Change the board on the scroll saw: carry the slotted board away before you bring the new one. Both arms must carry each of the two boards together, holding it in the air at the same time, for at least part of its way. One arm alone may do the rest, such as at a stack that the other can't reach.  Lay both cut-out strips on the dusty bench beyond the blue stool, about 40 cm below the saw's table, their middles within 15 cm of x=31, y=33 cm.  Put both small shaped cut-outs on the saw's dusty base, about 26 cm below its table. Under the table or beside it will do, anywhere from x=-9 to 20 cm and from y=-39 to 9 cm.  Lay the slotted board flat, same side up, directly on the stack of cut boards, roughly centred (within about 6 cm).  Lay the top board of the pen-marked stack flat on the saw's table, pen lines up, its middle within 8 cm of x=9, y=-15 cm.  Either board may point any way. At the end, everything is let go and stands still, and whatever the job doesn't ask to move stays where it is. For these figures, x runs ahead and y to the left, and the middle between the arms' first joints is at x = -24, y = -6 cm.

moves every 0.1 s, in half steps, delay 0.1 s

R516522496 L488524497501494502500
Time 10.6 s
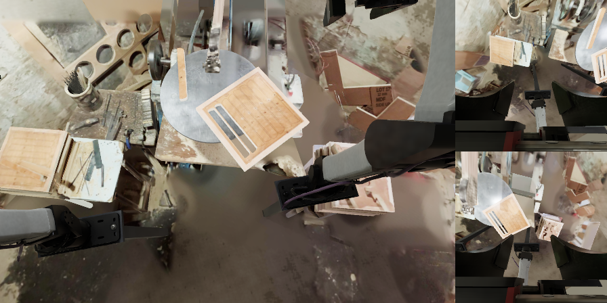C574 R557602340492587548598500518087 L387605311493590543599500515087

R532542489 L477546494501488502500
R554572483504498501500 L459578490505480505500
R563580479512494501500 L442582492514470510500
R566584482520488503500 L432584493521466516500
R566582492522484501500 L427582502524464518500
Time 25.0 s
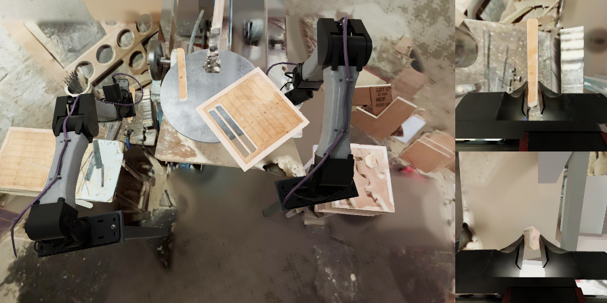C574 R539738349432573494500508600033 L391774378489580559599506510021

R506536493500494494490 L518548469494506499490
R507534489498496493490 L517540471496506499490
R508534485495498495490 L516536477498506500490
R506534483495498495490 L516536477
R506532483493498494490 L516536477
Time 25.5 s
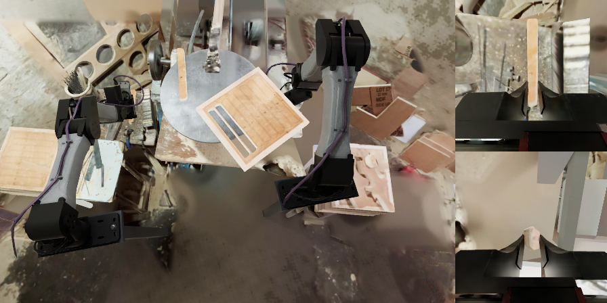C574 R539739350432573495497504600033 L391776377489581558599506510021

R506532483493498494490 L516536477
R507532481493498494490 L516536477
R507532481493498494490 L516536477
R507532481493500494490 L516532479
R507532481493500494490 L513518489
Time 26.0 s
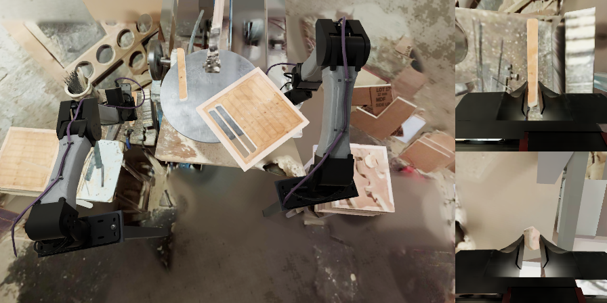C574 R539739350432573495497504600033 L392779374490582557599506509021

R507532481491500494490 L507500506
R507532479491500494490 L504496507
R508532477491500494490 L504496507
R506532477491500494490 L504496507
R506532477491500494490 L504496509
R508532477491500494490 L504496507
R508532477491500494490 L504496507
R506532477489500493490 L504496507
R506532477489500493490 L502496507
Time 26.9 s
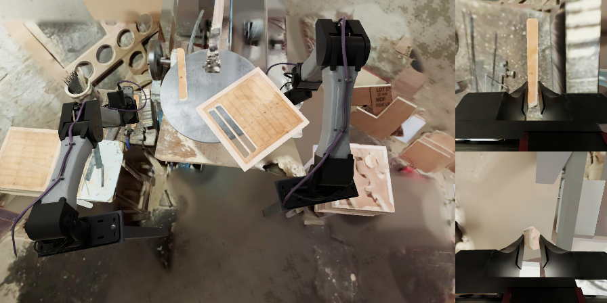C574 R539739351432573496497503600033 L393781373491582556600506507021

R506532477489500493490 L500496508
R508532477489500493490 L498496508
R508532477491500496490 L499496506
R507528479491500496490 L498496508
R506522483493500496490 L499498506
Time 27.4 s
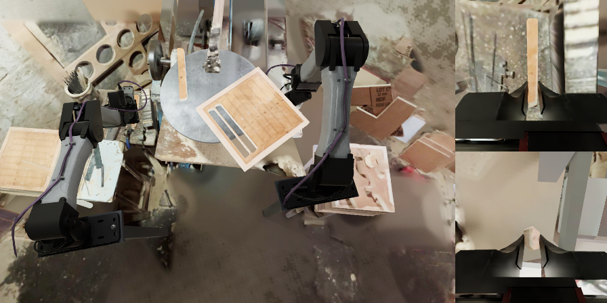C574 R539740350433574495496504600033 L393781373491582557600506507021

R505520487493500496490 L499498506
R506520485493500496490 L499498506
R506526485493500496490 L499498506502500500521
R506534483491500496490 L499498506502500500521
R506536485491500496490 L492478500502500499518
R506534485493500496490 L485460492501502496500
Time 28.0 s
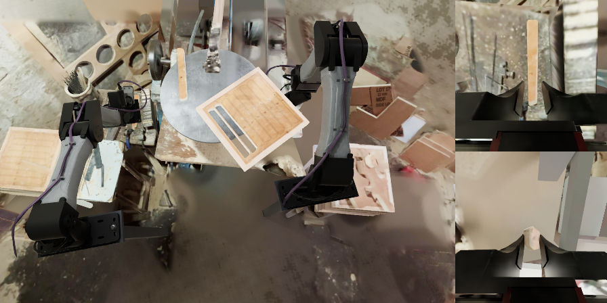C574 R539741350433574494496504600033 L393781373491582557600506507040

R504526483493500496519 L478424474500504494500
R504522484493500496519 L468376486506504493500
R509502488495502497517 L461336509512502495500
R515484489497504497500 L462312538521500497500
R526464488495512497500 L477304550523502498500
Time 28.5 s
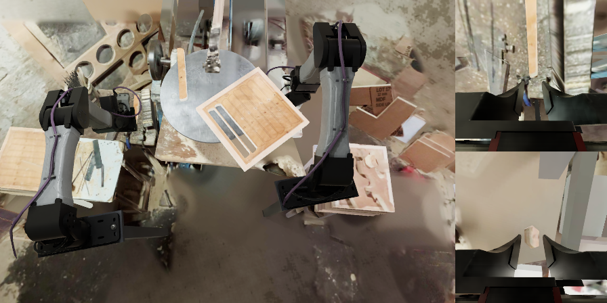C574 R539743349433574494496505600051 L393771359497587549600501504040

R533444492493520494500 L491310543521502499500
R540438506489530493500 L500322531517502498500
R545444511484538492500 L507330520513500499500
R541460502475542494500 L514334512510500500500
R539470485468544494500 L520336503506500500500
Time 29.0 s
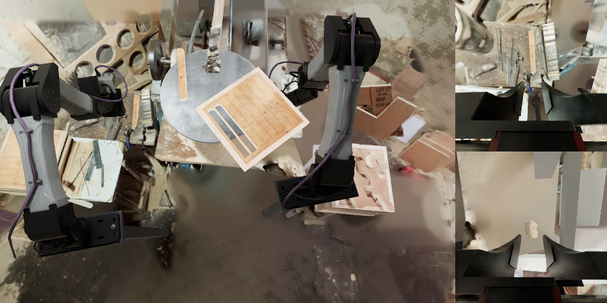C574 R543734349433575499508508599051 L392739364498582557600501502040

R541472475465546493500 L530340489504500499500
R548470473465548493500 L533346475
R562466474467550492500 L535354459498496500500
R573464471469550490500 L533358451498494500500
R593462459474550489507 L532362440498492501506
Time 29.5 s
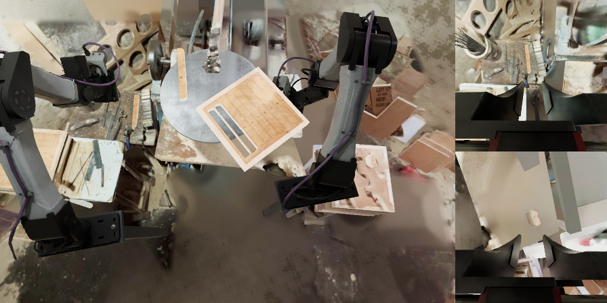C574 R551730347436576506534522591051 L399709363501578563600500498040

R604462448479548486507 L531366434498490501506
R614466440483544485508 L530372423498490501505
R615472436487540484500 L532378415498488501500
R617478436491538485505 L534388403498488501500
R617480436495538486500 L538396398498486501500
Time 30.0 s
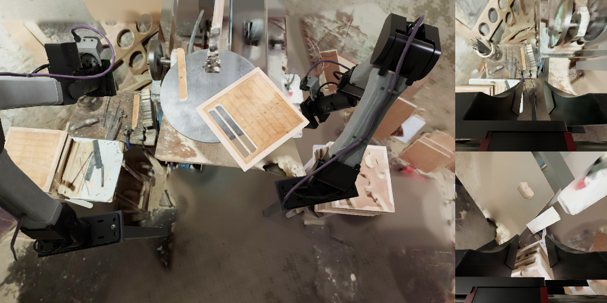C574 R571724339444581519562526574061 L409682354502574567600500496046

R618484441501536486505 L545408394500486500500
R619486443506536485500 L549416393500484500500
R617488445510536484506 L563430404503482495505
R618490447513536481500 L574440418506480491505
R619492445516536479505 L587458448509478488505
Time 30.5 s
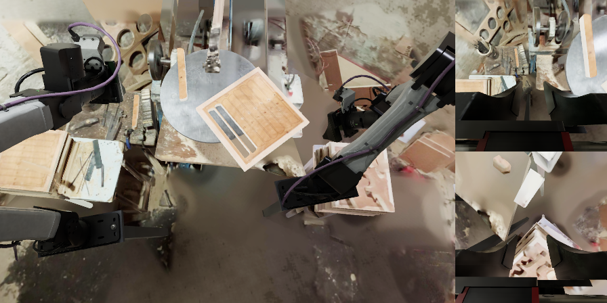C574 R592722329454583533580522555068 L423663340505570571600498495048

R619492443516534479500 L594470472510476486500
R616492438516534477505 L597478493510474484500
R611490435516534477500 L599474508513474481500
R599488434516532477505 L600474521515474481500
R590486436514528479500 L599474525517476480500
